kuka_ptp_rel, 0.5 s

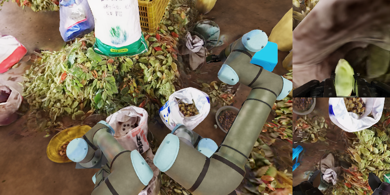R joints 55 -118 108 -104 -75 -33, 428 -405 778, 48 -2 -88, -2 100 -3, 88. L joints -45 -42 153 -214 -82 -163, -110 1 205, -6 -24 -97, -49 85 -18, 30. Camera -147 -22 1421, 48 0 -88, 0 -100 0

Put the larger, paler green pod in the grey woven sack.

L: PTP_REL {A1 -0.05, A2 -0.29, A3 0.12, A4 0.16, A5 0.07, A6 -0.04}
L: GRIP(55.5)
